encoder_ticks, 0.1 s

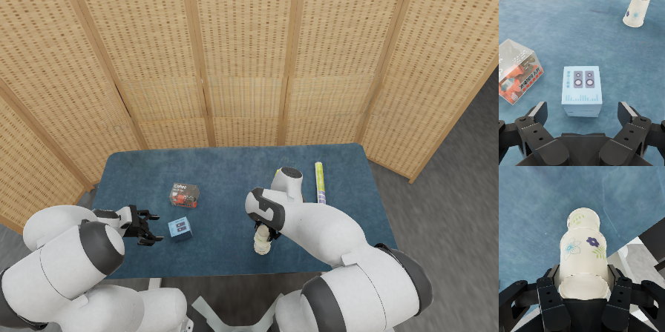R joints 11 -19 4 -161 25 129 -3, 289 -116 157, -24 25 -94, -71 -70 0, 54. L joints 8 -7 25 -160 -55 126 102, 335 303 129, 24 -67 -71, -94 -34 0, 85. Camera -103 -50 1185, 57 -2 -82, -3 -100 0
2173,1834,2099,214,2330,3521,2015,54,2141,1974,2328,231,1426,3486,3207,85

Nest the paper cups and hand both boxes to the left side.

2177,1855,2099,209,2339,3542,2005,14,2141,1974,2328,231,1426,3486,3207,85
